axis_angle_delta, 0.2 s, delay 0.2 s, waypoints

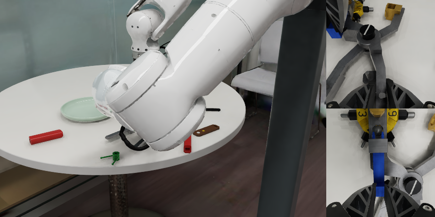R 429 -2 47, 0 2 -100, -99 -15 0, 14. L 354 63 15, 12 -69 -71, -98 -17 0, 12. Camera -180 770 465, 53 -75 -39, -82 -58 0

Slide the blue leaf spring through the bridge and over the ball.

right position: 0.1 -0.4 0.0; rotation: 0.47 0.49 -0.73 0.5; gripper: 0.0
left position: 0.0 0.0 0.0; rotation: 0.14 -0.82 -0.55 0.3; gripper: 0.0
